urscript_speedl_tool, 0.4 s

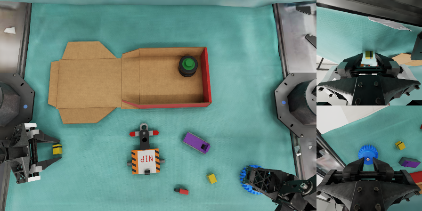R 299 622 -77, 0 100 -1, -94 0 33, 28. L -292 661 8, 52 85 9, -20 2 98, 44. Camera 680, 2 98 21, 100 -2 0

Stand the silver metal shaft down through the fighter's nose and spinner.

speedl(in_tool([0.000, 0.000, -0.003, 0.00, 0.00, 0.01]), a=5) # right
rq_move(148) # right
speedl(in_tool([0.001, 0.002, 0.001, 0.00, 0.00, 0.00]), a=5) # left
rq_move(82) # left
